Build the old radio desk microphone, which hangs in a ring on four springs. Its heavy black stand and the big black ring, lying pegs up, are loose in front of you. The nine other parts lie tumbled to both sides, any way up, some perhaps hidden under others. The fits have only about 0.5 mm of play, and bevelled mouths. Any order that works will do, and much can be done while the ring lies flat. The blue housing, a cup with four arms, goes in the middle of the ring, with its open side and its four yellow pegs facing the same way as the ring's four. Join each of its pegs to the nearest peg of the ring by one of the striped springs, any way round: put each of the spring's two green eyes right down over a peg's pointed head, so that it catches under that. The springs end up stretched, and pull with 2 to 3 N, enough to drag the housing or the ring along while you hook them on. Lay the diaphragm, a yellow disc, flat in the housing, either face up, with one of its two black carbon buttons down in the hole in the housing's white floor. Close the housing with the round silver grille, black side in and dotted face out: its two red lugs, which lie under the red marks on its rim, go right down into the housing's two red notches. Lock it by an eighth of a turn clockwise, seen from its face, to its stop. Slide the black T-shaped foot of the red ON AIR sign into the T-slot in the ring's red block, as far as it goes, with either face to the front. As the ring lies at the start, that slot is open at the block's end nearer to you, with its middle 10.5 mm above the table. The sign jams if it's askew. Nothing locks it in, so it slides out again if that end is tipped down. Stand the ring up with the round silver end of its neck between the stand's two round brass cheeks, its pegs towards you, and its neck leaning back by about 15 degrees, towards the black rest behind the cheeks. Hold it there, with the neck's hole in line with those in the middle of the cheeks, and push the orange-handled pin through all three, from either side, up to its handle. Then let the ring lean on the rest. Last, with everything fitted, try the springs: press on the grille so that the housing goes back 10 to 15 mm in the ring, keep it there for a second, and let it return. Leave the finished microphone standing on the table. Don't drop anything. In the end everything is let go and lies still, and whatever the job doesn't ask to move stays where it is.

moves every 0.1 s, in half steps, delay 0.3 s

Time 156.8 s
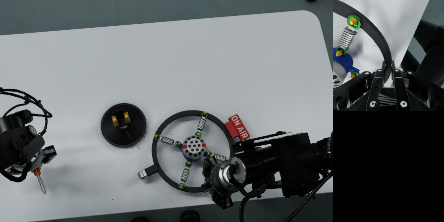C573 R525755269474596491469500595014e582646276 L410754283484599493589517542016e421635256

R499478510507490493490 L515490510509486495490
R498460518512480485490 L524482517515478494490
R500448522514472479490e437426503 L532478521519472492490
R495442530516470480490e426414496 L532478521519468490490
R497442530518470480490 L530482521519468488490
R496442534518472480490 L528488519519468490490e495484489
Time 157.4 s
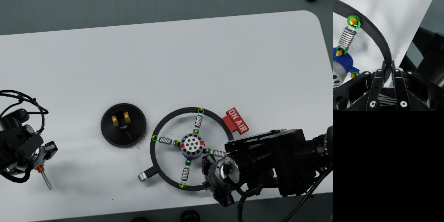C573 R525747272487599496455498589014e575637276 L415750287490599502580507559016e419632254

R494444534518472480490 L528492519521468490490e497488492
R486446541520472482490e423428464 L528492517521470490490
R483448542522472484490e420430455 L529492515519468490490
R483446550524470482490 L528494517519468490490
R479448550524470482490 L528496517519470490490
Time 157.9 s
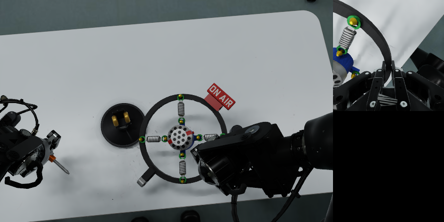C573 R523733279503600509433495574014e559620271 L422747292496598519558487580016e416630251

R472450551524472486490 L527498513517470490490
R470452551523472488490 L527498513517468490490
R470454553523472488490e454474459 L527498513519468490490
R468456553523472488490e456480461 L527498511519468490490
R468458559527472489490 L527500509517468490490
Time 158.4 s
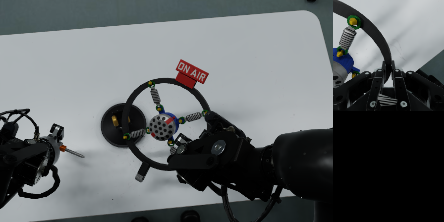C573 R517721291510595531415492552014e545610261 L428745298496593536531467589016e413632249

R466462559527474493490 L527500511517470490490
R464466558525474495490 L527504511517470490490
R461468560525474495490 L527506509517470490490
R478480538517484496490 L518508500509484493490e516514516
R478482536516486498490 L520514500509482493490e526514523
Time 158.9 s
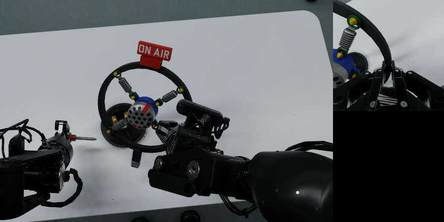C573 R508711305506585553404491526014e538608256 L435743304491585552500448586016e412638250

R471478549522478498490 L530504521517474494490
R466480555524474501490 L536512518517476492490
R468484553524476503490 L529520509513478491490
R472488553526476505490 L516516500504486496490e530514519
R475490550523476507490 L509510495e532486520
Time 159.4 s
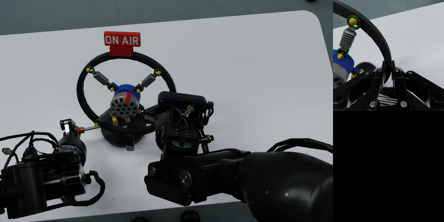C573 R500706317494573568401489503014e537610257 L440745308485578560478438575016e415644254

R491498529514488503490 L507494507
R493498525512490503490 L505494507
R489496529514486503490 Le523480510
R491496529514488503490e521524530 Le529476513
R493498523512492503490e527524531 L507492507
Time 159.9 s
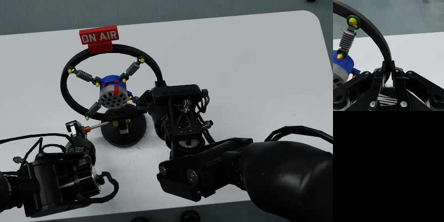C573 R494704325480562576402486485014e538613261 L441746307483578560474438574016e419647257

R498498520508496505490 L500498502
R498496520508496503490
R496494522508494503490 Le533478512
R496496520508494503490e524520523 Le537474514
R496494518508494503490e528522525 L507494507
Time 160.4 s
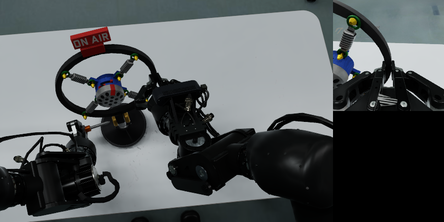C573 R491704330471554579404487474014e541618266 L442746307483578560474438574016e422644258

R502496516506500505490
R505496513 L496502500
R503496508 L496500500e517488506
R501496506 Le516490504
R501496506
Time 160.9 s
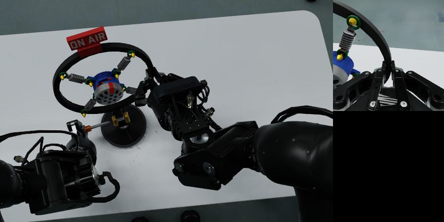C573 R490704333466550580406487469014e544621269 L442746307483578560474438574016e426642260

R504496504
R504496504
R502498504
hold
hold
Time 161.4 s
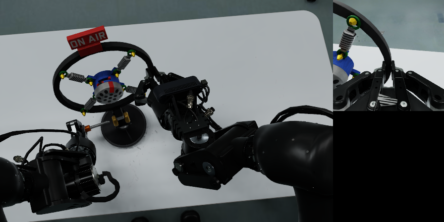C573 R490704333466550580406487469014e544621269 L442746307483578560474438574016e427641260

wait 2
R500504500
R502506500498500502490
R502510500e519514514
R502510500498502504490e520518516
R502512498
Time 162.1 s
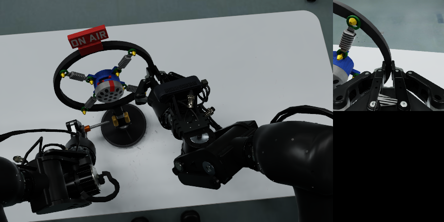C573 R490704333466549580406486469014e545622269 L442746307483578560474438574016e428641260

R500506500
R498506502
R498510500
R498514498e511518511
R498516498e513522513
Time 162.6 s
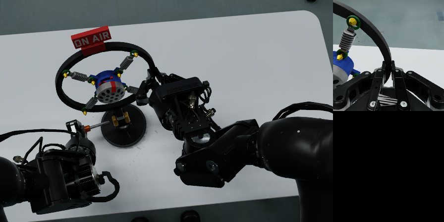C573 R490706333467550580406484470014e547625272 L442746307483578560474438574016e428641260

R502518500
R502514502
R500514500
R498510500
R498512500
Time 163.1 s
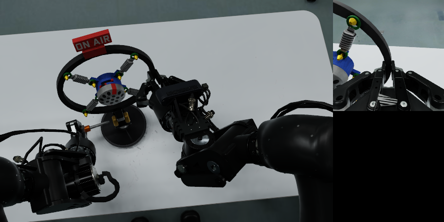C573 R490710333466550580406484470014e548629273 L442746307483578560474438574016e428641260

R498514500e509518509
R498512498e513518509
R502506498
hold
hold
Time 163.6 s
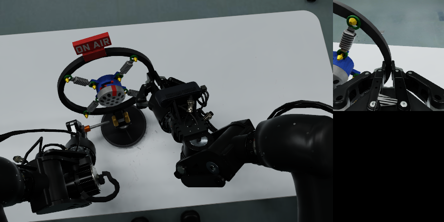C573 R490713333466549580406485470014e548631274 L442746307483578560474438574016e428641260

hold
L506502501502500502490
L510502503501500506490
L512504503
L512502505e531492509
L514500503e535488508
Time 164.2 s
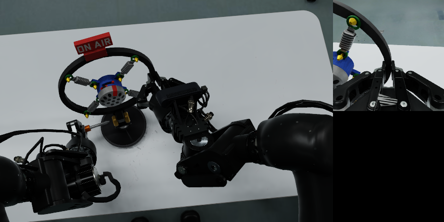C573 R490713333466550580406484470014e549632275 L442746307481578560475437574016e429641261

L521494510
L521496512
L519498510
L521500508
L523500509e530494505
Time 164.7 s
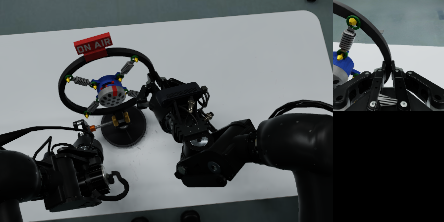C573 R490713333466550580406484470014e549632275 L446747308481578560476437574016e436641262

L523498509e532494505
L529498511
L531498511
L529498509
L521500508
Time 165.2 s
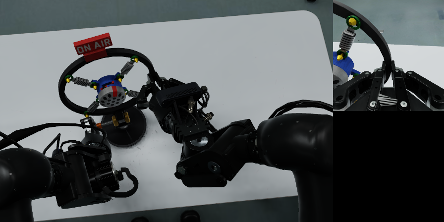C573 R490713333466550580406484470014e549632275 L451747310480578560476437574016e441641263

L519500508
L515500506
L515500506e518494500
L515500506e520494500
L517498506
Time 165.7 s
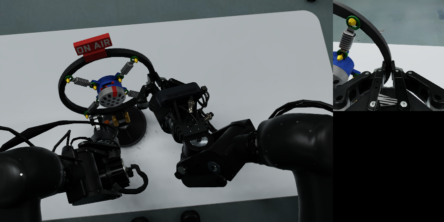C573 R490713333466550580406484470014e549632275 L455747311480577560476437574016e444641264

L517498506
L514500503
L512500503
L512500503
L510500503
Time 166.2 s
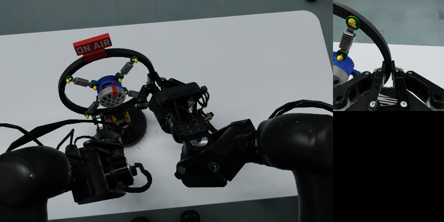C573 R490713333466550580406484470014e549632275 L456747312480577560476437574016e447641264

L510500503
L510498503
L510498503
L510500503
L510500503
L504500500
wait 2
R500502502498500500490 L502500500500502498517
R500502504496500498490 L502500500500502498517
R499502506494500497490 L500500500500500500513
R499504508492500497490 L494500497
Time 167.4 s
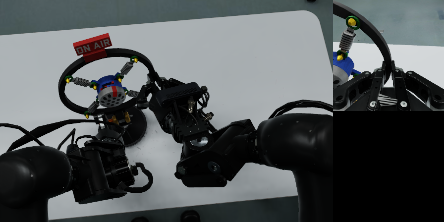C573 R490713333466550580406484470014e549632275 L458746312481577560476437574018e447641264

R499504506 L497492492
L501484488
L501486492
L501486494
L501486492
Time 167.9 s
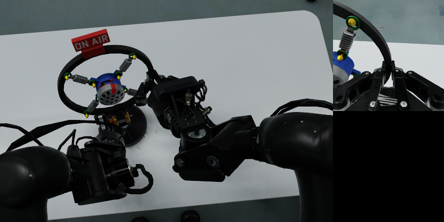C573 R489713335467554578406485470014e550632275 L459745311482578560476437574031e447639264

Re510506503 L501486492e513480495
Re510506505 L499486492e515478496
L503486492
L503486492
L500492496
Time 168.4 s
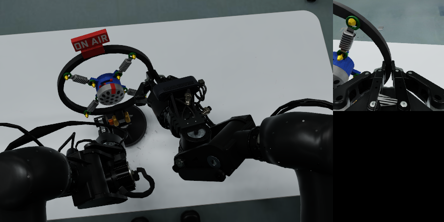C573 R489713335467554578406484471014e550632275 L459742309482578560476437574031e447637263

hold
hold
hold
hold
R500500500500500500519 L481496492
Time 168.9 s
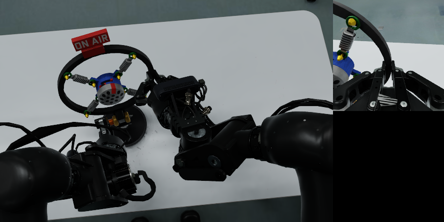C573 R489713335467554578406485470014e550632275 L459741308482578560476437574031e448634263

R500500500500500500519 L461496484
R505496492500500500515 L444492478
R506494485 L438490475
R504492482 L436490473
R505482470 L436492473
